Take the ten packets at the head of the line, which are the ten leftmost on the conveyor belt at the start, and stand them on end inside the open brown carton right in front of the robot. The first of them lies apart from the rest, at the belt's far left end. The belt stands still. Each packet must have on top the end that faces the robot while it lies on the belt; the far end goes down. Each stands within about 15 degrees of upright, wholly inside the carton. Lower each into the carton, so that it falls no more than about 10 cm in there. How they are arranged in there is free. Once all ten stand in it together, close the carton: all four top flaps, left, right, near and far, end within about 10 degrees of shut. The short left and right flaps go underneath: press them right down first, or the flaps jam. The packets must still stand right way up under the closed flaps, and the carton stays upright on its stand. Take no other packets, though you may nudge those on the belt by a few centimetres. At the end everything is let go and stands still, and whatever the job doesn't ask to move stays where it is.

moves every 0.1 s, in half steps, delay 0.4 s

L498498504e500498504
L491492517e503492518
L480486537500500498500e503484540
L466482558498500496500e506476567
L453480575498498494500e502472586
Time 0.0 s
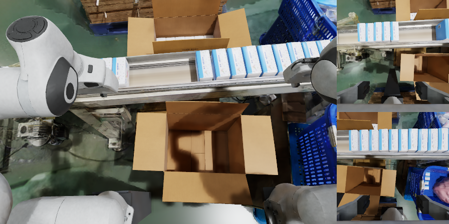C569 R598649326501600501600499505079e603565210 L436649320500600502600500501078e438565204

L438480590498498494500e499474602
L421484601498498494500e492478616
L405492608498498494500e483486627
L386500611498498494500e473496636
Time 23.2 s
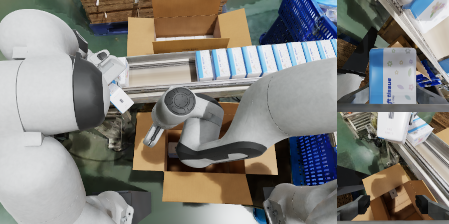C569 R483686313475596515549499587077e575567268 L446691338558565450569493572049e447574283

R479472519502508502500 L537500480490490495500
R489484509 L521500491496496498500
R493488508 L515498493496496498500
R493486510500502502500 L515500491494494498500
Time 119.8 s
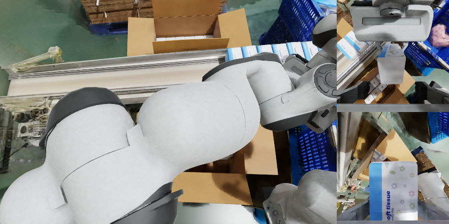C569 R599683327444561444570500429048e612565274 L586667314518597518570500429078e478572259

hold
hold
hold
hold
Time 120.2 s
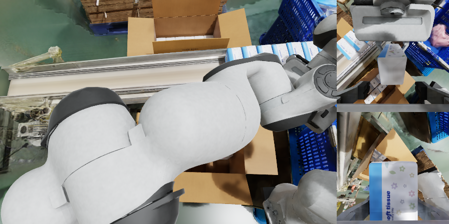C569 R599683326443561444570500429049e612565274 L586667314518597518570500429078e478573259

hold
L506512506
L511524515
L517532519
L517530519
L517526517
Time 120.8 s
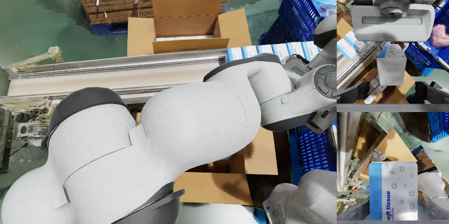C569 R599683326443561445570500428049e612565274 L587667314518597518570500428078e479574260

L515526517
L509516511500500500467
L504504504500500500467
L500496500500502500481
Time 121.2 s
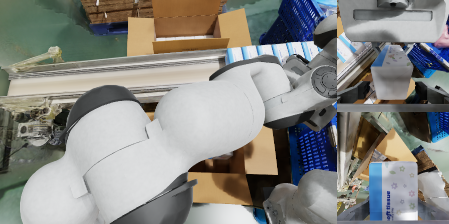C569 R599683326443561445570500428049e612565274 L590673317518597518570500429078e483577262

hold
hold
hold
R500502500500498500530 L500498500500500500507
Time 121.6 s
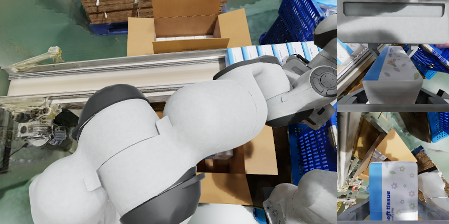C569 R599683326443561445570500428049e612565274 L591677319518597518570501429047e485580264

R500500500500498500530
R502500500500500500521
hold
R517484515
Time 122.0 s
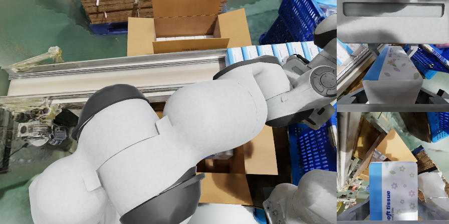C569 R599683326443561445570500428058e612565274 L591677319518597518570501428048e485579264

R530468530
R523464546502496498500 L481514487492492501500
R505474548506492496500 L462526475484484503500
R471494546513484493500 L448532468480482503500
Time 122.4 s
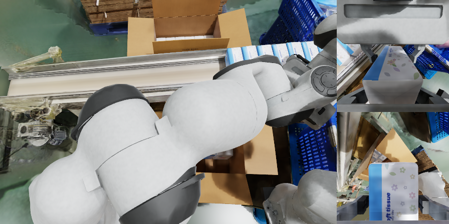C569 R600683327443561445570500428079e612565274 L591676319518597518570501428048e485579264

R459504541519480489500 L452526471482482503500
R455510539523478489500 L454526469482482503500
R457508537523480489500 L454528469482482503500
R459506537521480489500 L452528471482482503500
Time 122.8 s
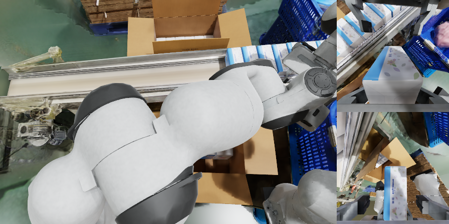C569 R601677337448566445574502433079e612565275 L585681315514598511576496435048e483578264

R457506537521480489500 L452526471482482503500
R455508539523480489500 L454526469482482503500
R457510541523480489500 L454526469482482503500
R457512539521480489500 L454528471482482503500
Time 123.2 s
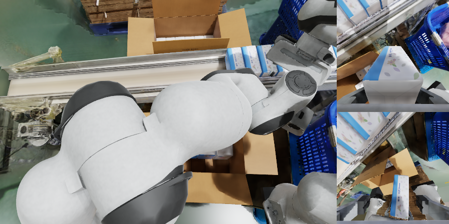C569 R593679344460576449583506444079e609565276 L577686310511599501583491446048e480576263

R457512541521480489500 L454528471480482503500
R457512541521480489500 L454528469480482503500
R457510539523480488500 L454526471482482503500
R457512539523480488500 L456526471482482503500
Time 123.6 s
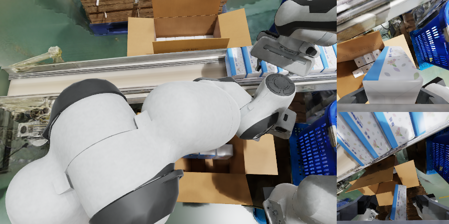C569 R583680352473587458591508458079e605565277 L567692304509599489590487459048e477574263

R457514541523480489500 L456526471482482501500
R457516541521480489500 L454528471482482501500
R459516543521480489500 L452528469482482503500
R474508524513490493500 L473514482490490501500
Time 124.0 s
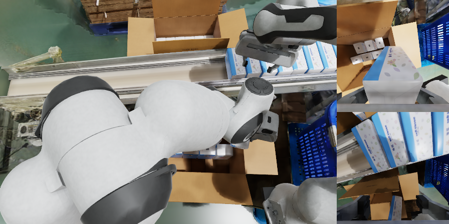C569 R574683360486594470596506474079e602567280 L557699298509597477595485474048e475573264

R479506521510492495500 L479512485492492499500
R482506523513488493500 L479512485490488499500
R472510526515486493500 L469520480488488501500
R483508513508494497500 L484510493494494500500
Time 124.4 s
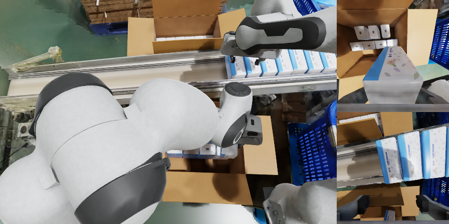C569 R564686369497599484599501489079e599569283 L547705291510593465598485488048e473572266

R493504516506496496500
R493502516506494496500
R483504513506494496500
R489506511506496496500
